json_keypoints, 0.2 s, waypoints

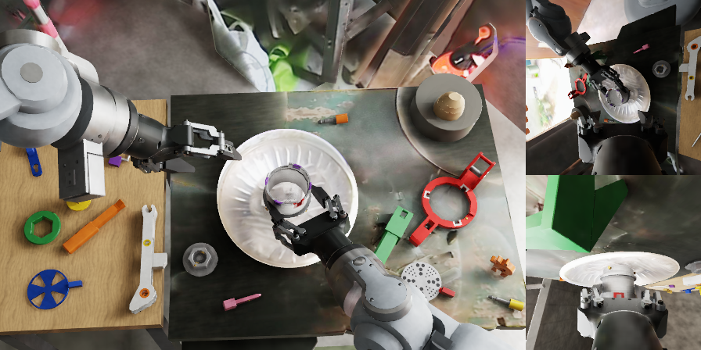R 499 51 47, 75 47 -48, -53 85 -1, 66. L 463 155 212, 21 -53 -82, -2 84 -54, 76. Camera 92 60 959, 43 4 -90, 8 -100 0
{"right": {"points": [409.1, -4.5, 103.6, 521.5, 15.0, 46.8, 475.9, 87.7, 46.4]}, "left": {"points": [437.7, 218.5, 310.5, 461.9, 195.3, 185.7, 463.8, 114.7, 238.0]}}

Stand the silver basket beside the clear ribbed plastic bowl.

{"right": {"points": [410.0, -6.0, 96.3, 510.9, 31.5, 38.9, 487.1, 69.2, 38.9]}, "left": {"points": [438.2, 217.4, 311.4, 461.8, 195.6, 186.4, 464.4, 114.9, 237.4]}}
